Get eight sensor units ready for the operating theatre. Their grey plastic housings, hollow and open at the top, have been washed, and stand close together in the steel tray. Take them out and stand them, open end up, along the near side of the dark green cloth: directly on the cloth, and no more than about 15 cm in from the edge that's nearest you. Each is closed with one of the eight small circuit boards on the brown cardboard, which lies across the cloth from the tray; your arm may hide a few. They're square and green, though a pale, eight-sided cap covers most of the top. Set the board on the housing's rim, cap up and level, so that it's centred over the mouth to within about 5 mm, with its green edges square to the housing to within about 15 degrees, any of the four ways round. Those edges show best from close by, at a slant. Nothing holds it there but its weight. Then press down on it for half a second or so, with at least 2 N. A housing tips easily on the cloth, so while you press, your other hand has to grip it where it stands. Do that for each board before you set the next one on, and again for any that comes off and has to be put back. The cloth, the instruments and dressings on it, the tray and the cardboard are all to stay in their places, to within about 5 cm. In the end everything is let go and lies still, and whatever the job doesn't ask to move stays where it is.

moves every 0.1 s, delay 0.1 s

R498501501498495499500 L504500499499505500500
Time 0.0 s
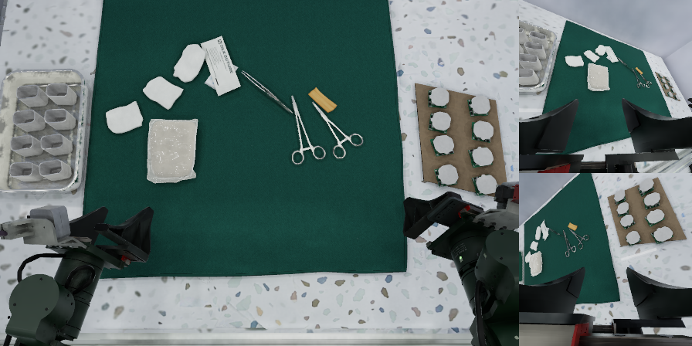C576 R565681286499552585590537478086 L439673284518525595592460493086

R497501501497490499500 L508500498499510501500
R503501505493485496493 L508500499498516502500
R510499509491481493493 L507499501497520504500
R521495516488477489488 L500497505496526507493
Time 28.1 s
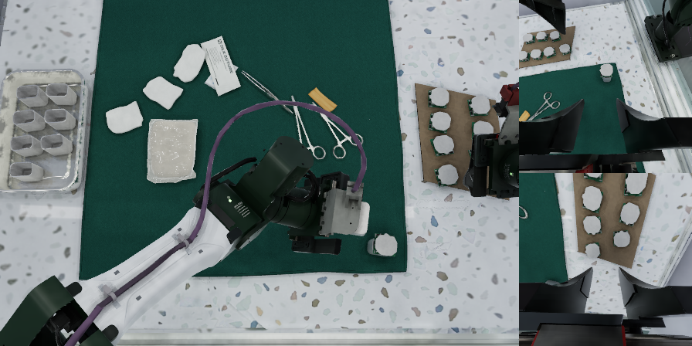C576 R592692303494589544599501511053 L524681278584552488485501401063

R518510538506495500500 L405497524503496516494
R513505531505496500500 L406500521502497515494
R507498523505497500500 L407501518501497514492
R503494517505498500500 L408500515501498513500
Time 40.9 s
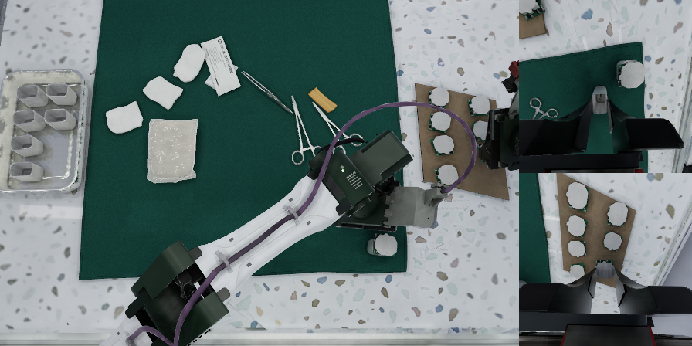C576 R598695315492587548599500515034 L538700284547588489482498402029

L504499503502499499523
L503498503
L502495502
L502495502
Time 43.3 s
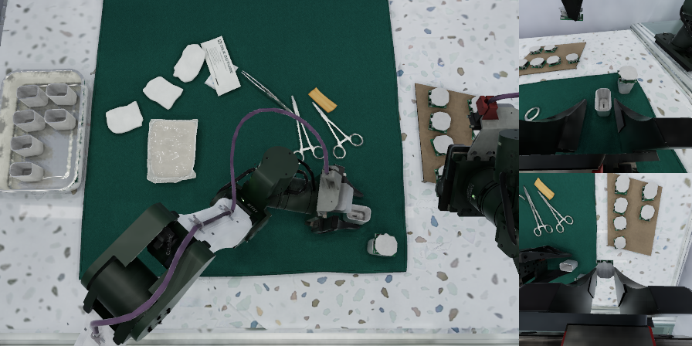C576 R568676292500583556600501498034 L539700286598515485485500401053

R451524458493520498490 L491502497498501493500
R455526473495516497490 L491501497498501496500
R459529484497513497490 L490503497
R474526491497511496490 L490505497
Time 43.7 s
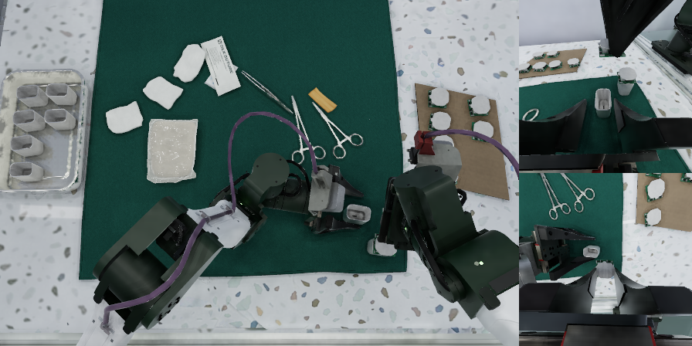C576 R547681281502587550600503491034 L539699286599507484484501401053

R483519497500508496490 L490508496
R495508502502507497490 L489509496
R501501504504506497490 L489510496
R505498505504505497490 L491509497
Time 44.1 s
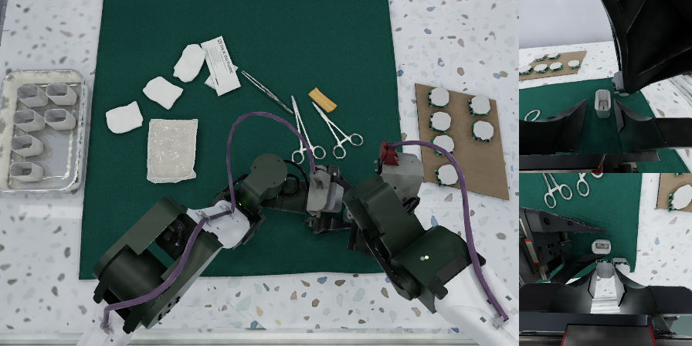C576 R539688278505589546599501487034 L538699285599506484484501401053

R506498504504504497490 L495505499
R506498503503503497490 L498501499
R506498503503503496490
R506499502502502497490
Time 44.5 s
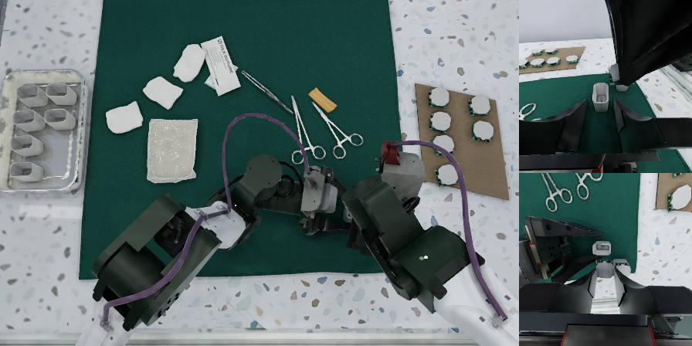C576 R539687279506588547599502485034 L536701285598507484484499401053

R504499501502502497490
R503500500
hold
hold
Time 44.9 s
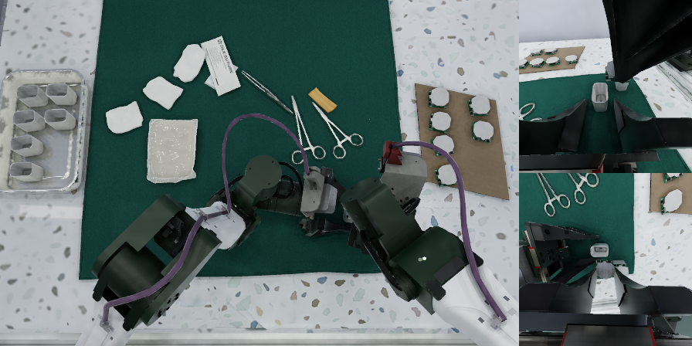C576 R540687279509587549599499483034 L536701285598507484484499401053

hold
hold
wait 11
R497503506 L501499500500500500462
R495505513500499501490 L501499500500500500462
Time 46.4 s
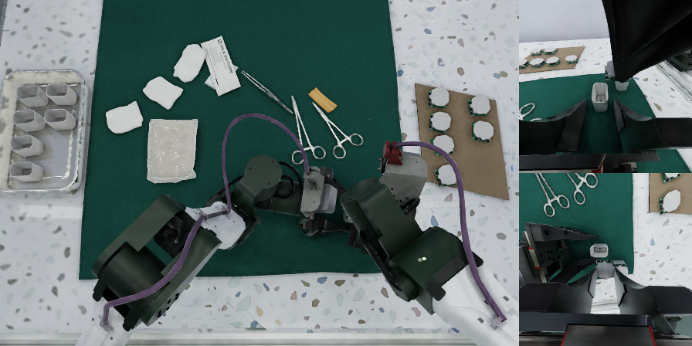C576 R540687279509587549599499483034 L536701285598507484484499401048

R492510521 L501499500500500500472
R490512529 L501499500500500500488
R490511527502499503490 L501499501500500500488
R492509522502499503490 L501499500500500500488
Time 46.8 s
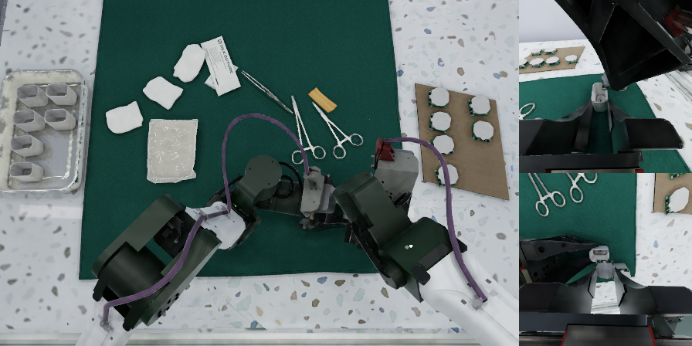C576 R540692281511588546598496483034 L536701285598507484484499401027

R493503516503499503490
R494500513503499503490
R495499511502499502490
R497498509502499502490
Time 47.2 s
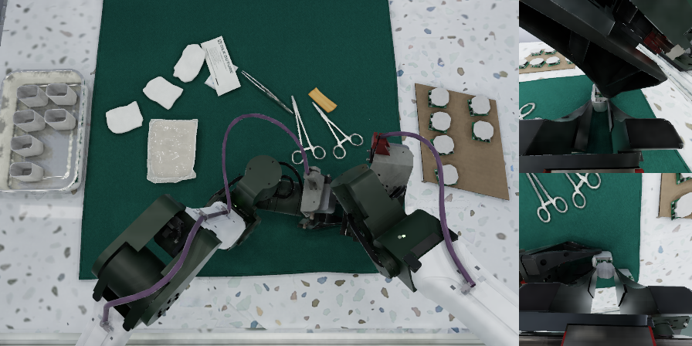C576 R539694284510588547598497483034 L536701285598507484484499401027

R497499508
R497498509
R497498508
R498498506
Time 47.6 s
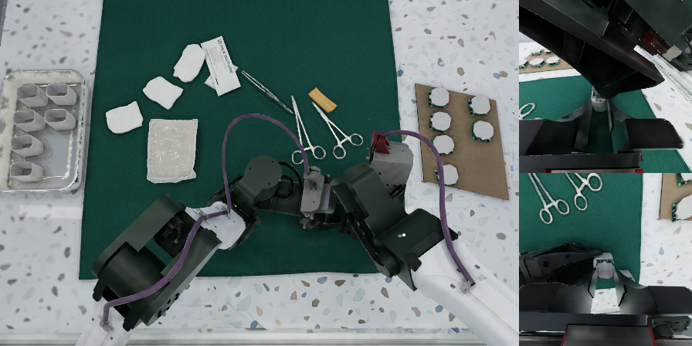C576 R539694285510588547599498483034 L536701285598507484484499401027

R498498504
R498498503
R499499501
hold
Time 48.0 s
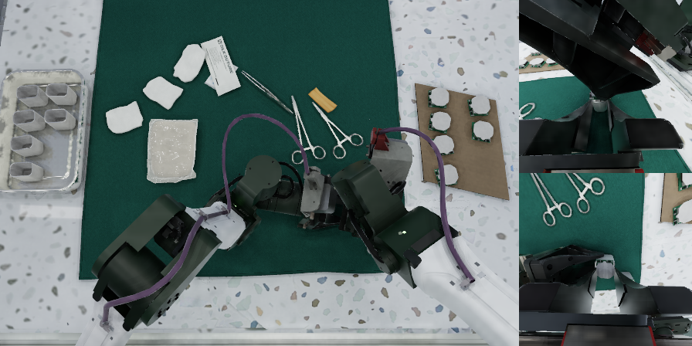C576 R538694286509587548599499484034 L536701285598507484484499401027

hold
hold
hold
R500500499500500500514
R500500499500500500513
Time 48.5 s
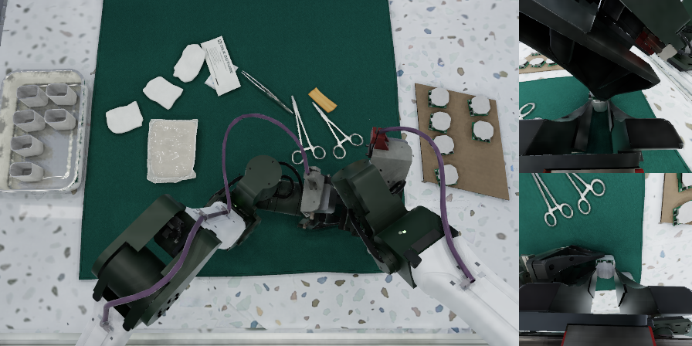C576 R538694286508587548599499484034 L536701285598507484484499401027

R500500499500500500511
hold
hold
hold
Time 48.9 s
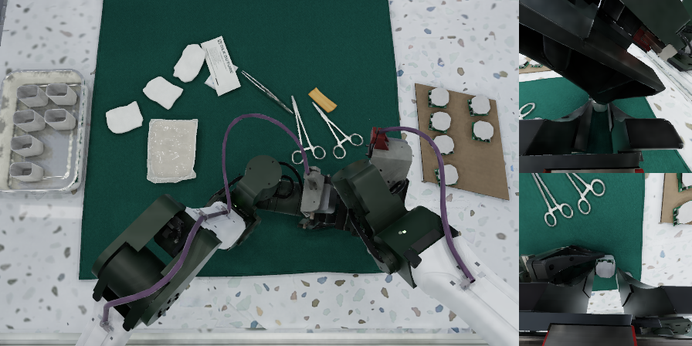C576 R538694286508587548599499484046 L536701285598507484484499401027

R500489500
R500478500
R500473501
R501473502
R503481498
R505490496
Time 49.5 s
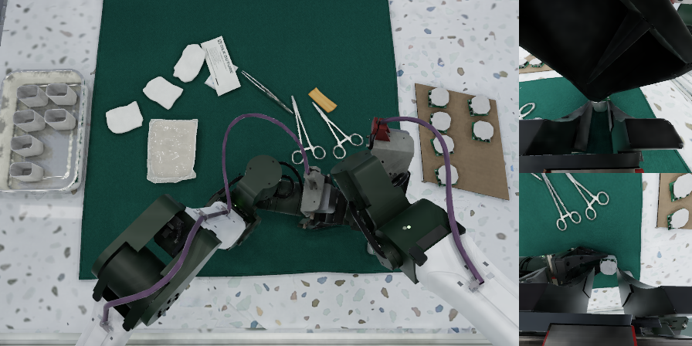C576 R536687289507587550599501484046 L536701285598507484484498401027

R505495495
R504496496
R503499498500500500467
R502502499500500500467
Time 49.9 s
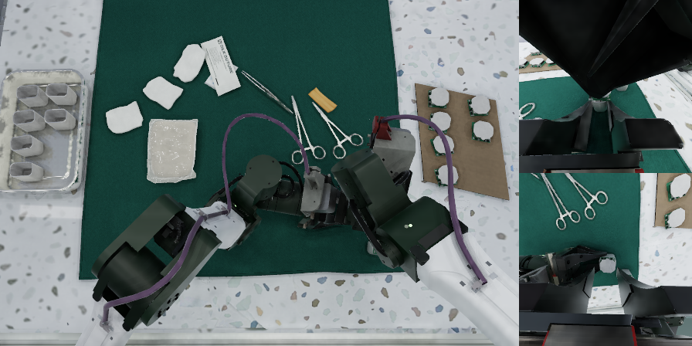C576 R537687288508587548599500484041 L536701285598507484484498401027

R502506499500500500476
R501511499
R501514499
R502518497
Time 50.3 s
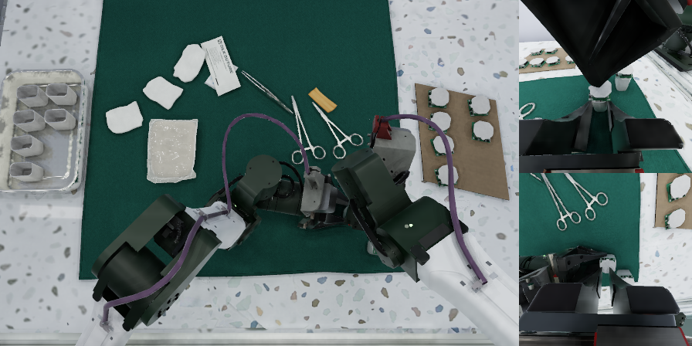C576 R537687288508587549599500484013 L536701285598507484484498401027

R503519496
R503519496
R503518496
R503518496
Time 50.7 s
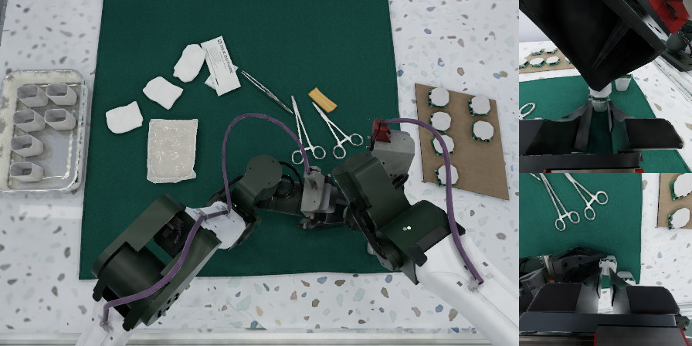C576 R537689288507586550599501484013 L536701285598507484484498401027

R503516496
R503514496497500498500
R503512496497500498500
R503512495497500498500
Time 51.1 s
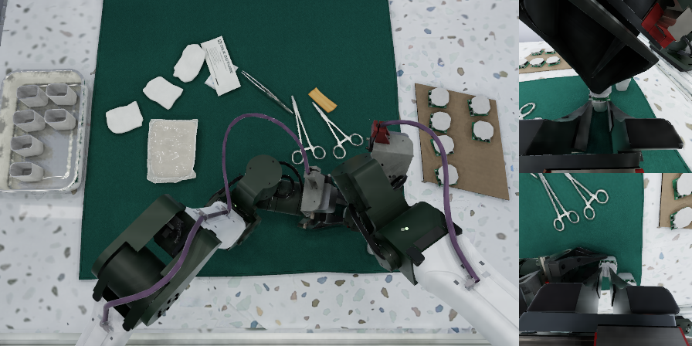C576 R537691288507586550599501484013 L536701285598507484484498401027

R503510496
R503509496
R503509496
R503508496
